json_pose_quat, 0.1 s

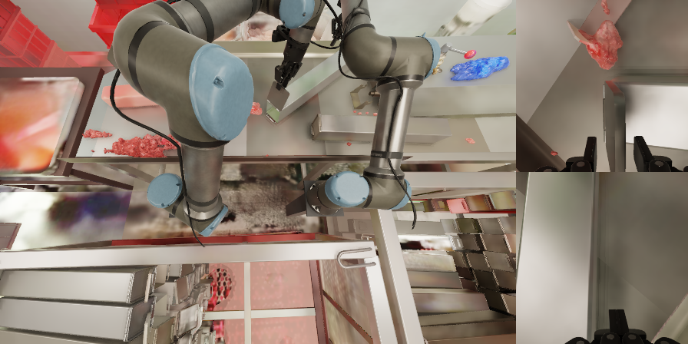R 789 -405 137, -25 28 -93, 76 65 -1, 1. L 451 -111 200, -18 22 -96, 61 -74 -28, 35. Camera -112 -1 768, 30 -1 -95, -1 -100 1
{"right": {"position": [0.789, -0.405, 0.137], "rotation": [0.175, -0.409, -0.893, -0.075], "gripper": 0.001}, "left": {"position": [0.451, -0.111, 0.200], "rotation": [0.134, -0.931, -0.337, 0.049], "gripper": 0.035}}

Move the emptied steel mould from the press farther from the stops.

{"right": {"position": [0.790, -0.408, 0.109], "rotation": [0.171, -0.415, -0.890, -0.078]}, "left": {"position": [0.448, -0.106, 0.183]}}
